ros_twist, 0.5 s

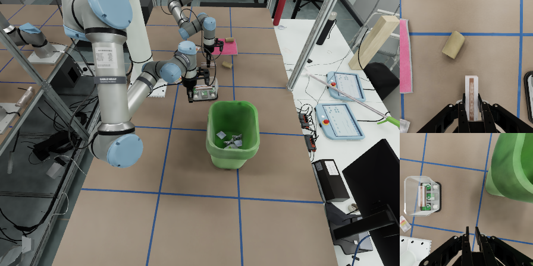R 327 -343 205, 0 0 -100, 14 -99 0, 20. L 414 161 54, 0 -1 -100, 0 -100 1, 31. Camera 425 -1125 1021, -4 57 -82, 100 5 -1

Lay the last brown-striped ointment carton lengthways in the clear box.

right_twist: {linear: {x: 0.000, y: 0.000, z: 0.000}, angular: {x: 0.00, y: 0.00, z: 0.00}}
right_gripper: {position: 0.020}
left_twist: {linear: {x: -0.020, y: -0.349, z: 0.154}, angular: {x: -0.34, y: -0.03, z: 0.18}}
left_gripper: {position: 0.031}
